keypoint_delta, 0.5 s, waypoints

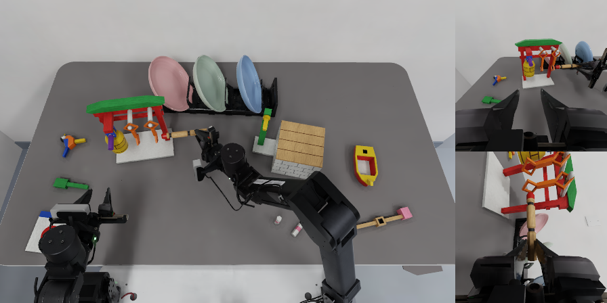R -79 757 440, -62 20 76, -1 -97 25, 17. L -310 691 232, -1 34 94, 100 0 1, 39. Camera 880, 1 89 45, 100 -1 0

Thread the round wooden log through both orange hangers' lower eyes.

R495498502500483504500515496 L500500500505500500496500500
